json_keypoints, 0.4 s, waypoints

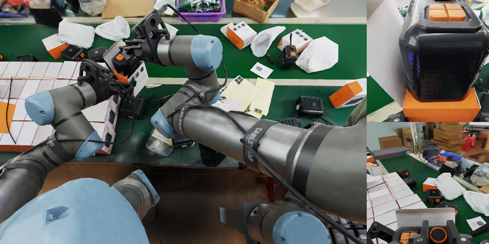R 525 207 317, 47 81 -36, 86 -51 -3, 25. L 486 234 196, 71 -41 -56, -51 -86 -2, 62. Camera 76 8 752, 40 2 -92, 2 -100 -2
{"right": {"points": [468.5, 110.3, 360.1, 505.4, 218.4, 317.1, 543.8, 195.6, 316.0]}, "left": {"points": [400.7, 283.8, 263.9, 465.5, 198.8, 195.4, 507.4, 269.8, 196.7]}}

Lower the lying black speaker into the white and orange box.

{"right": {"points": [469.8, 112.3, 358.8, 517.0, 213.3, 313.1, 534.2, 203.0, 312.6]}, "left": {"points": [400.8, 284.0, 263.9, 475.7, 216.1, 195.8, 497.3, 252.7, 196.5]}}
